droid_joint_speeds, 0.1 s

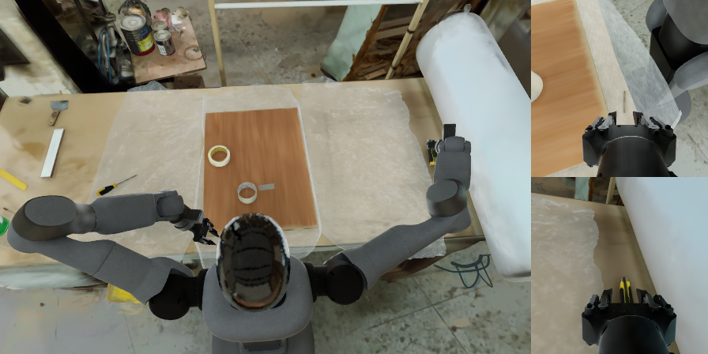R joints -130 -30 49 44 107 -22 -15, 603 -815 107, 61 -34 -72, -22 -94 26, 46. L joints 95 42 -33 -133 -54 5 35, 236 157 50, -12 -41 -91, -96 29 -1, 32. Camera -144 -11 1209, 49 -3 -87, -6 -100 0

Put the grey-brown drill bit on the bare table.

[0.00, 0.00, 0.00, 0.00, 0.00, 0.00, 0.00, 0.56, 0.14, 0.04, -0.10, 0.02, -0.06, 0.02, -0.03, 0.79]
